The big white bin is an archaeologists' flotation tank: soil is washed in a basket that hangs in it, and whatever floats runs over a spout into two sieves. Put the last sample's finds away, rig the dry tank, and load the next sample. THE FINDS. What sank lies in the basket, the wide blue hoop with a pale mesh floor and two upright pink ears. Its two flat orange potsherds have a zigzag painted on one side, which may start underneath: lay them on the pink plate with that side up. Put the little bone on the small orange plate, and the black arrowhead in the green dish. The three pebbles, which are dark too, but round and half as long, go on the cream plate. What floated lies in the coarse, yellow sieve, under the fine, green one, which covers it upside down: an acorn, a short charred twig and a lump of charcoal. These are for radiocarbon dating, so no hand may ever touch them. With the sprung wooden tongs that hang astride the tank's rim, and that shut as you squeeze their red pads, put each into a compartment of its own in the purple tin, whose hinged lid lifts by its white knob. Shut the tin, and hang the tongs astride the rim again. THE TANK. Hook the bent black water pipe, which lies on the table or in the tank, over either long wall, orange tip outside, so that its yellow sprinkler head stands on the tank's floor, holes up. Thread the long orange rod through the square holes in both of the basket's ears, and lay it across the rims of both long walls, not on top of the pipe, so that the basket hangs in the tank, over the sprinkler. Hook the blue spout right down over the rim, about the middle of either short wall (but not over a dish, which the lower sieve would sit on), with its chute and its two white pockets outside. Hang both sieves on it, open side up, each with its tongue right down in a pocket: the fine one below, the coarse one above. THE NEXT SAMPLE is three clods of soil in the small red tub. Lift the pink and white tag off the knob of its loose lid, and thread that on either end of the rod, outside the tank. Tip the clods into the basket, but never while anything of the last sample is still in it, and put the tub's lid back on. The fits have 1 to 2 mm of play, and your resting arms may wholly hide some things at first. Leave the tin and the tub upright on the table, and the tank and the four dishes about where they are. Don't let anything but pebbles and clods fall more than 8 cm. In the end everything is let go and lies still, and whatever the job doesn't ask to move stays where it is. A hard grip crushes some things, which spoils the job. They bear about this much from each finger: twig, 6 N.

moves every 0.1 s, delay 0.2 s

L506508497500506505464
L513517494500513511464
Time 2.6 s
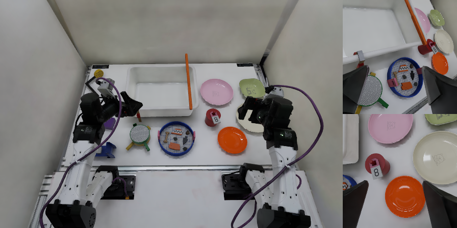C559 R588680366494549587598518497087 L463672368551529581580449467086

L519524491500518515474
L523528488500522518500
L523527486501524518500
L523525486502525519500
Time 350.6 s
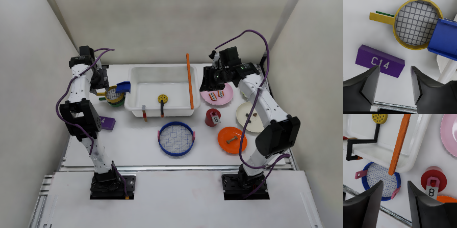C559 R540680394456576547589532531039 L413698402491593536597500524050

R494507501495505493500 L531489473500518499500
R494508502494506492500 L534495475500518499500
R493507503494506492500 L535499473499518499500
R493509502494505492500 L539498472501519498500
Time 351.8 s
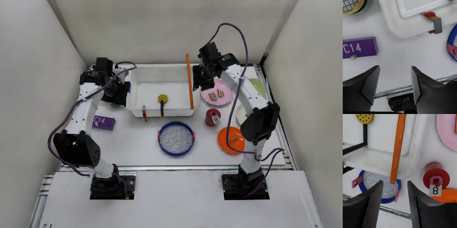C559 R533686399474588541596519519039 L444689377514590541596497473050

R496511499494506491500 L543515484506520498500
R497511497495506491500 L543516485506520498500
R498510496495506492500 L540516488505519498500
R498512496495506491500 L541517488505519498500
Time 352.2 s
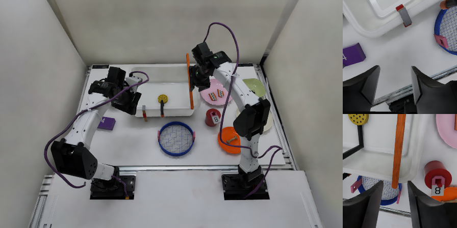C559 R531689400482591538598514514039 L457692370524588541589497454050

R496514496494506490500 L542517489505520498500
R497514496495506490500 L537515491504517498500
R499515494494506489500 L538514491504518497500
R501513492495506489500 L540514492504519497500
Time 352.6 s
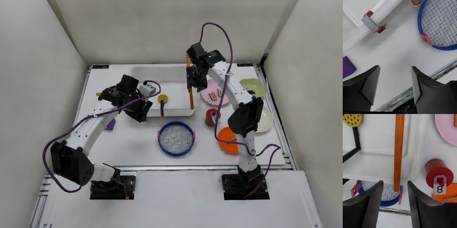C559 R529692401488593536599509510039 L469696365532587537578498438050

R502509493496505491500 L536515492503517498500
R503506493497504492500 L540516491503519498500
R504504493497503494500 L541519492502520499500
R503502495499502495500 L538520493501518499500
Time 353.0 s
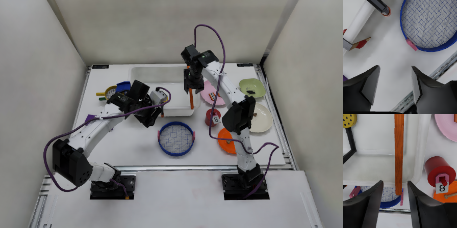C559 R528695401495594533600503506039 L480698362540585534567499425050

R503502495499501495500 L541522493500519500500
R503503495499501496500 L542522493501520500500
R502502495499501496500 L538519495501517500500
R501502497 L541517496501518499500
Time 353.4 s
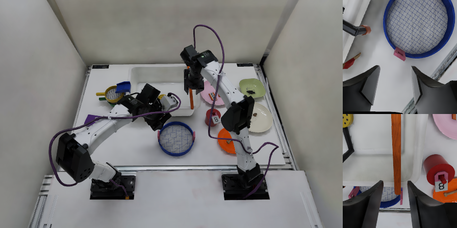C559 R528696400498595532600501504039 L490702359545585527553500415050

R501502498 L544513498502519498500
L547511499503519497500
L552511499503521497500
L552512498503521497500
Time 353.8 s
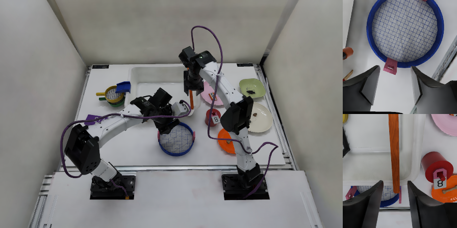C559 R529696399501595531600498503039 L500708357547586518538499407050

L540508500502516497500
L537509500502514497500
L534509499502513497500
L529506500502511497500
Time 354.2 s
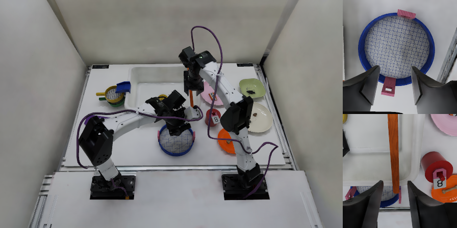C559 R529696399501595531600498503039 L513711356549586510521500402050

L530509499501511497500
L526509498501510498500
L526508500501509498500
L525508498501509498500
